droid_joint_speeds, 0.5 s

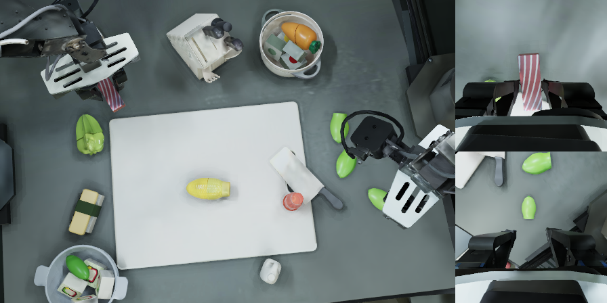R joints 32 -19 43 6 66 77, -145 -291 113, -7 -8 -99, 70 -71 1, 42. L joints 23 3 32 0 56 -88, 114 175 52, -1 3 -100, 33 -94 -3, 25. Camera -186 6 846, 20 -3 -98, -15 -99 0

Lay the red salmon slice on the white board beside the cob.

[0.00, 0.00, 0.00, 0.00, 0.00, 0.00, 0.32, 0.00, 0.00, 0.00, 0.00, 0.00, 0.00, 0.71]
